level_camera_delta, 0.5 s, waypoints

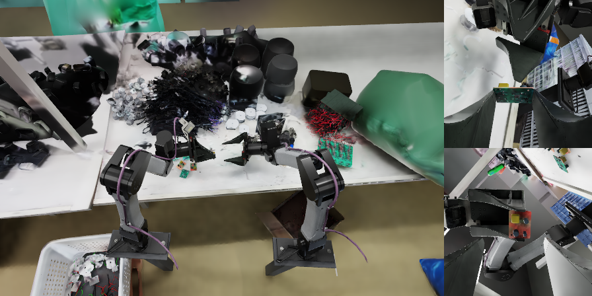R 36 861 517, -93 34 17, 15 73 -67, 68. L -26 863 505, 97 4 22, 19 -71 -68, 40. Camera 1003, 2 85 53, 100 -2 0

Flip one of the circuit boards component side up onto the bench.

R491504492496498501499 L502500499500501500490
